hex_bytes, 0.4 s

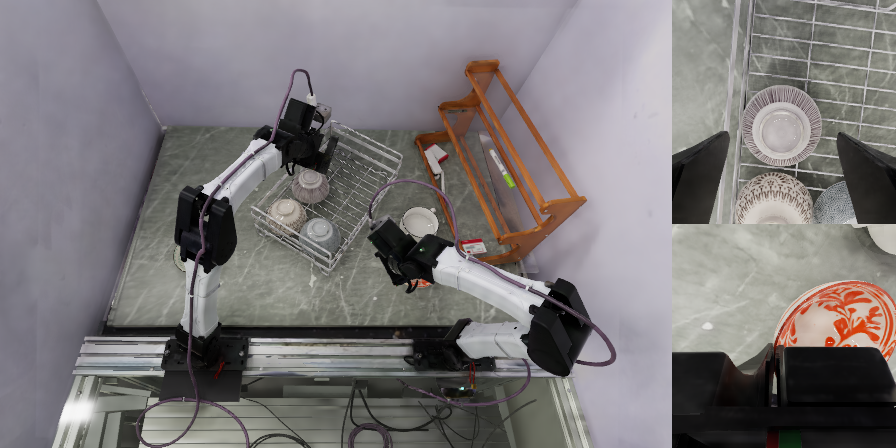R 198 864 380, -1 89 46, 87 -22 44, 4. L -34 783 678, 31 71 63, 90 0 -44, 91. Camera 957, 4 86 52, 100 -4 0

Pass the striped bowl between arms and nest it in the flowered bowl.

7A07C98D97CD7E67F3FFF7037E290E7F9754805559
